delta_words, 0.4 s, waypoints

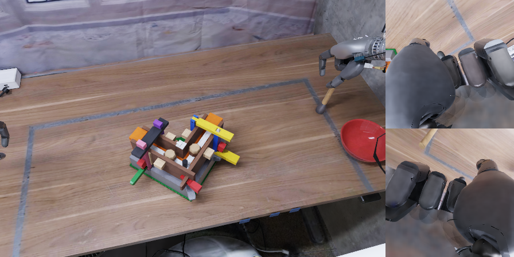R 374 626 593, -12 99 0, 10 1 -99, 34, tips -33 -136 248, -31 -180 250, -8 -135 151, 11 -139 143, 32 -146 135. L -459 639 372, 19 98 -5, -24 10 97, 23, tips -21 151 239, -20 180 239, 0 141 147, 18 144 139, 35 150 128. Camera 883, 0 83 56, 100 0 0

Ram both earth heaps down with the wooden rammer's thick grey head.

R left 2 up 10 near 2 tipnear 3 ccw 2 tipleft 7 open 3t500499500i500501500m500500500 L right 0 open 2t500500500i500499500r500500500
